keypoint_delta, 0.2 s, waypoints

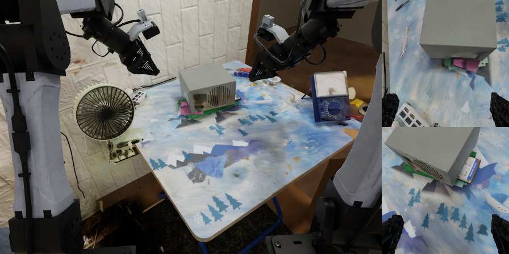R 183 297 573, -51 77 37, 70 13 70, 94. L -129 288 634, 62 73 29, 36 7 -93, 94. Camera 461, -2 64 76, 100 4 0

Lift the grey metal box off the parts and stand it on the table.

R486538538486481476445470510 L518537543509488490571434494
